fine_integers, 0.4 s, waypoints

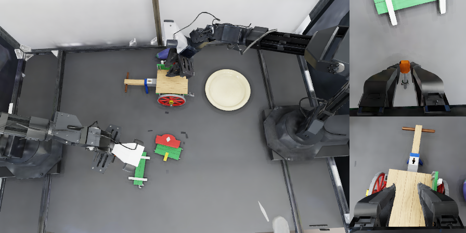R 219 -26 152, -8 65 -75, 100 5 -5, 32. L -39 175 59, -4 1 -100, -94 35 4, 15. Camera -162 -30 810, 31 -1 -95, -6 -100 -1
21936,-2575,15218,-17537,-18144,-5989,3224,-3943,17523,5892,17728,-25574,-429,1517

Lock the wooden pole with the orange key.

22145,-7189,15386,-16636,-16645,-8444,3326,-1021,16365,7031,18991,-21731,1553,0
